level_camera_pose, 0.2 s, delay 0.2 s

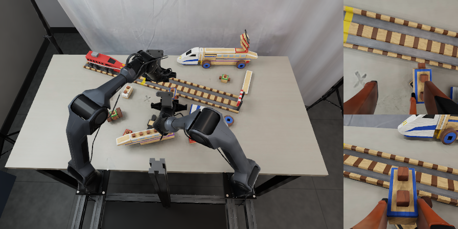R -15 827 569, 15 44 89, 99 -8 -13, 31. L -62 731 612, 18 90 40, 98 -11 -18, 50. Camera 903, -1 86 50, 100 2 0
R496707392515544589599492487031 L485683403518590540598489482050

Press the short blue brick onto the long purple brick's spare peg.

R496705392516543589599491487017 L494690402516592537598489483052
